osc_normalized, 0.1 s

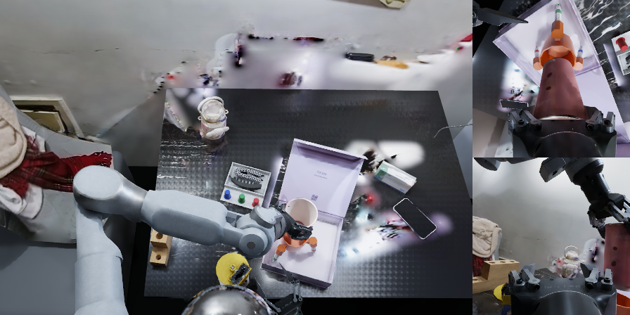R 253 -101 189, 85 52 9, 49 -85 20, 77. L 396 -190 245, 42 -50 -76, 73 68 -5, 82. Camera -31 -5 1344, 49 0 -87, 3 -100 1

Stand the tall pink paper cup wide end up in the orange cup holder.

[-0.019, 0.006, -0.016, 0.002, 0.014, 0.011, -0.49, -0.010, -0.011, -0.016, 0.013, -0.001, -0.008, -0.48]
